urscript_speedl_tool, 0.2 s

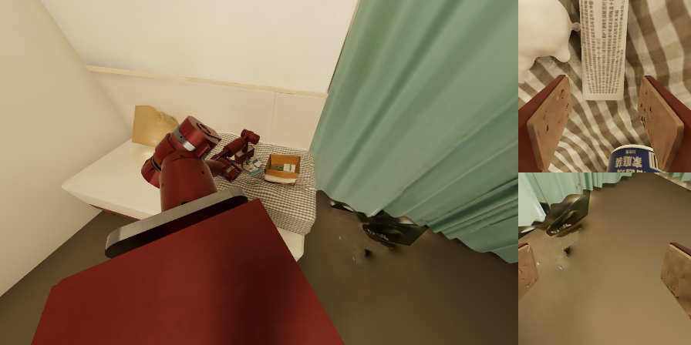R 711 639 -156, 70 60 38, 48 0 -88, 74. L -92 764 788, -6 99 9, -73 2 -68, 39. Base. Head 63 45. Camera 794, 2 73 68, 100 -2 0

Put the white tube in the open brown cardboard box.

speedl(in_tool([0.000, 0.000, 0.000, 0.00, 0.00, 0.00]), a=5) # right
rq_move(0) # right
speedl(in_tool([0.003, 0.002, 0.028, 0.00, 0.00, 0.00]), a=5) # left
rq_move(121) # left
set_base([0.000, 0.000, 0.00])
set_head([0.00, 0.00])
